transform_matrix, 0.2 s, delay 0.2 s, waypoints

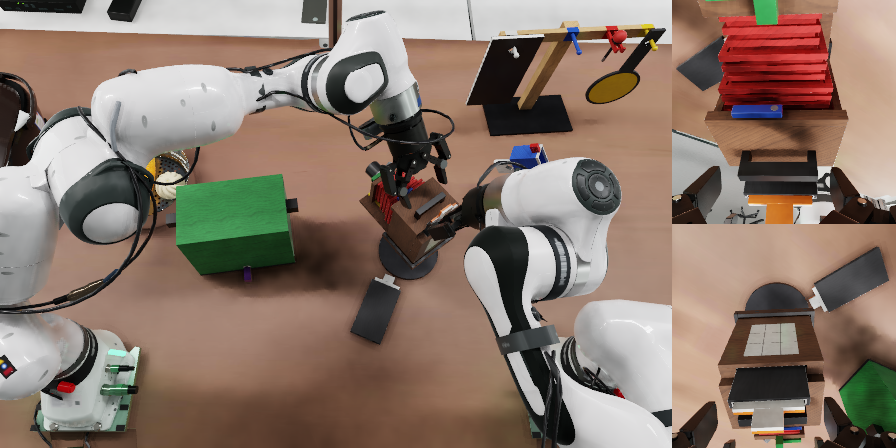R 240 -222 302, 32 25 -91, -61 79 0, 89. L 290 -185 290, -49 -38 -79, 61 -79 0, 89. Camera -151 -7 1105, 42 0 -91, 2 -100 1
right matrix: -0.722 -0.613 0.322 0.240 -0.561 0.790 0.247 -0.222 -0.406 -0.003 -0.914 0.302; gripper: 0.089
left matrix: 0.625 0.610 -0.487 0.290 0.481 -0.792 -0.376 -0.185 -0.615 0.001 -0.788 0.290; gripper: 0.089

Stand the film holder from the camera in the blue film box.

right matrix: -0.753 -0.614 0.236 0.242 -0.585 0.790 0.185 -0.222 -0.300 0.001 -0.954 0.302
left matrix: 0.623 0.607 -0.492 0.291 0.481 -0.794 -0.371 -0.184 -0.616 -0.006 -0.788 0.290; gripper: 0.090
